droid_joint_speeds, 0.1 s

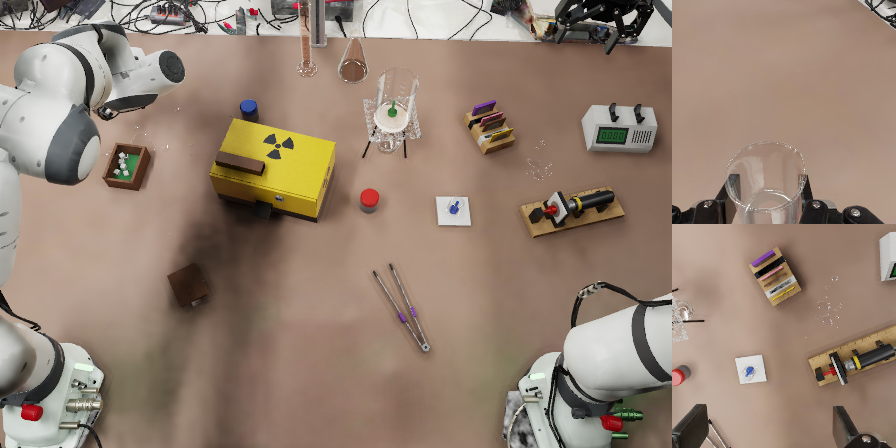R joints 8 -1 -7 -95 5 91 8, 537 -486 452, -8 9 -99, -14 -99 -8, 88. L joints -33 42 24 -103 50 135 -126, 670 556 75, 23 71 -66, 95 -31 0, 45. Camera -198 -30 1184, 44 -1 -90, 2 -100 2

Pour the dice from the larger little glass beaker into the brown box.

[0.00, 0.00, 0.00, 0.00, 0.00, 0.00, 0.00, 0.00, -0.01, 0.20, 0.02, 0.11, -0.06, 0.05, -0.05, 0.96]
